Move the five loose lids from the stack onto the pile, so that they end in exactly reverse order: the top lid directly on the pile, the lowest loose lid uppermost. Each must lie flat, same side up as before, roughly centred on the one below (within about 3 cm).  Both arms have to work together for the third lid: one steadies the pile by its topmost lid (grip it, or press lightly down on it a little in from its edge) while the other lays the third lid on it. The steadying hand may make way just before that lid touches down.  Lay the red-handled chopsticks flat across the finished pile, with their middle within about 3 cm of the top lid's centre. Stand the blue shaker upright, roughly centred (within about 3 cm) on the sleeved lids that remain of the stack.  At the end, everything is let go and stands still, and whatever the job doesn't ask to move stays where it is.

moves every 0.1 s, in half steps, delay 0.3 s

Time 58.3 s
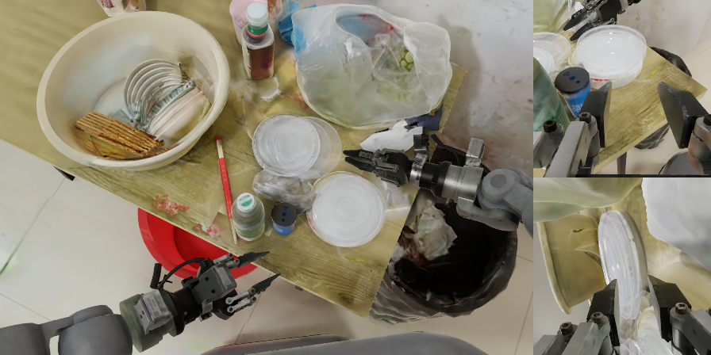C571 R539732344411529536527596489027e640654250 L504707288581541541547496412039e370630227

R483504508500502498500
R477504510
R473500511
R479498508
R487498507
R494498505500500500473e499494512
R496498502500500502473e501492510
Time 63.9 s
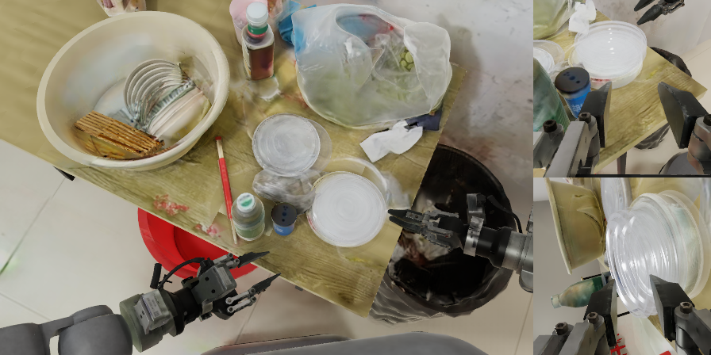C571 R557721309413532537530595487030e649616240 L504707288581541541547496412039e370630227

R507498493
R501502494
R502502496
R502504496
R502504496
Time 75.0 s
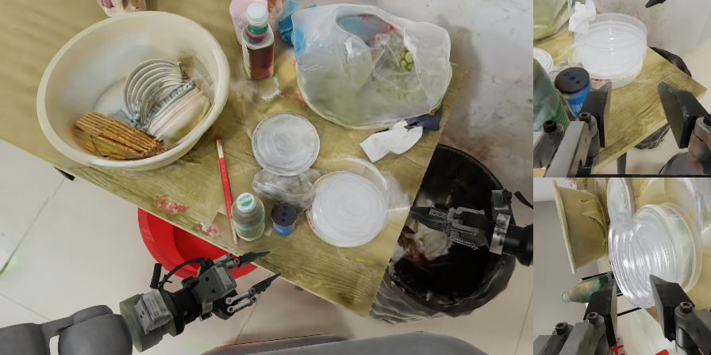C571 R564716309414536536533593487030e648608238 L504707288581541541547496412039e370630227

R428472525504490482500
R426476527504490482500
R424484527504490480500
R424482527504490484500
R424482525502490484500
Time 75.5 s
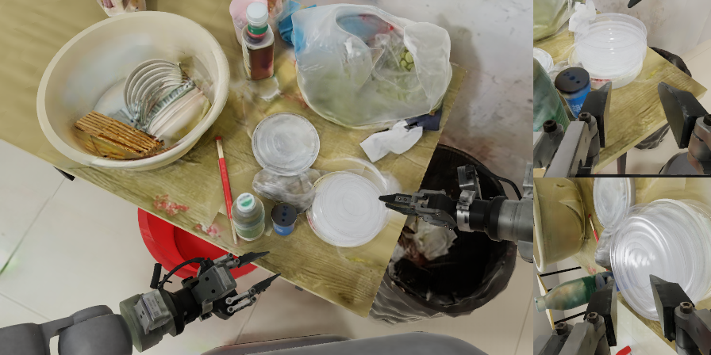C571 R551712314422555529555583490030e648607237 L504707288581541541547496412039e370630227

R424486527504488480500
R424482527504488482500
R422480527504490484500
R420484530504490482500
R422482527504490484500e443616582
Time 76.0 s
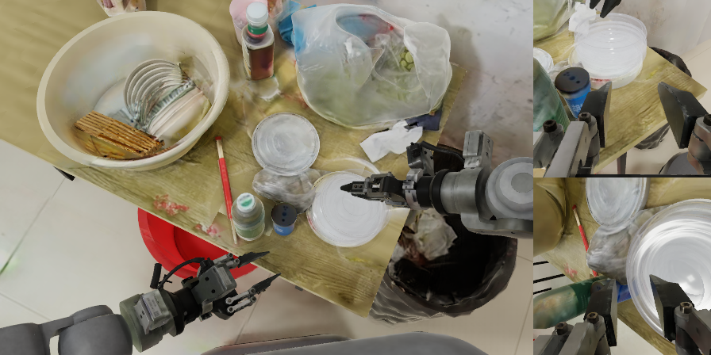C571 R535713319434571522572569495030e648627244 L504707288581541541547496412039e370630227

R422486527502490484500e428604591
R422494529502490480500
R426496527502490482500
R428504525502490482500
R434516526502490478500
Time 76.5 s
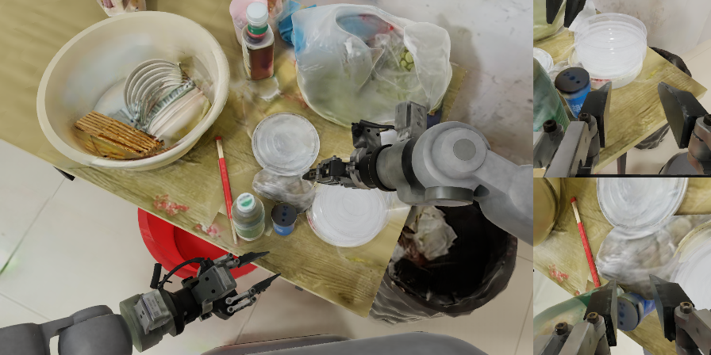C571 R519713325448583518585553502030e635654263 L504707288581541541547496412039e370630227

R436516522500490480500e420492592
R440522522500490480500e422476590
R446530527502490476500
R444532523502492478500
R443534517502492478500e408474567
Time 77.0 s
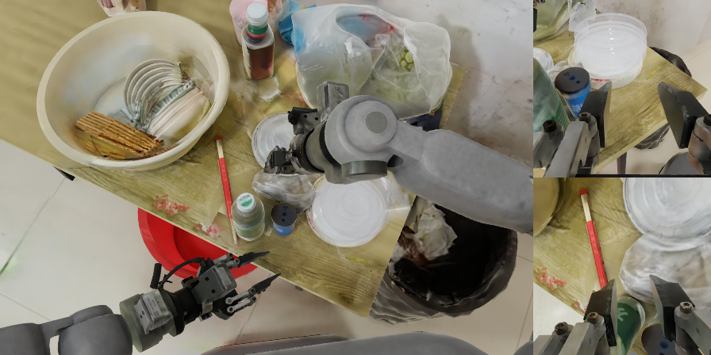C571 R503717330463592515593536511030e612662287 L504707288581541541547496412039e370630227

R447534513500492478500e412460564
R455528514500492478500
R473518511501496486500
R478516500e474468523
R484518496e488462521
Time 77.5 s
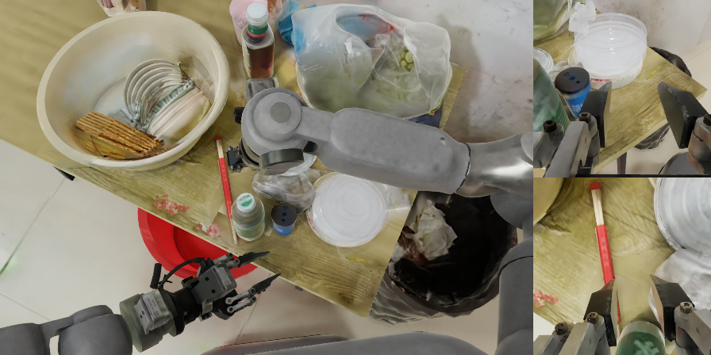C571 R490725334481597513597516518030e592657303 L504707288581541541547496412039e370630227

R486516497
R486514495
R487510495e489472513
R489510495e491464515
R494508503
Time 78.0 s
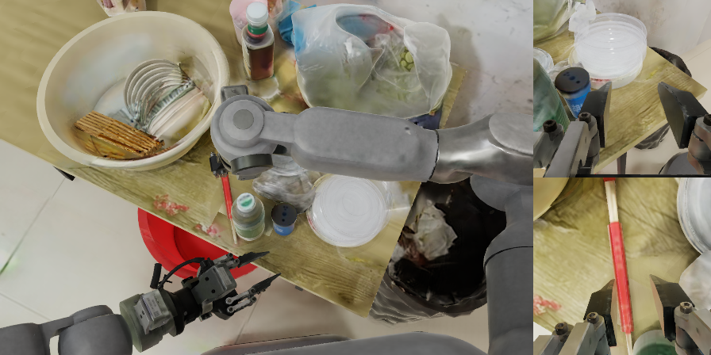C571 R485730333485598513597512520030e583652308 L504707288581541541547496412039e370630227

R492508499
R490508497
R494506499e493478509
Re497476508
R503498508
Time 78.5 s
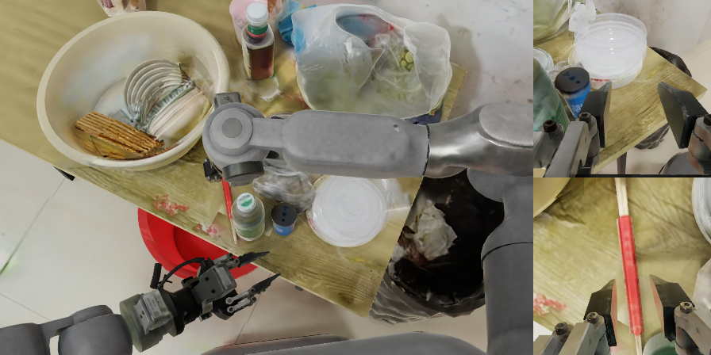C571 R482732331485598513597512520030e581649310 L504707288581541541547496412040e370630227

R500498504
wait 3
R500504502
R500510502
R500514502
R500516500
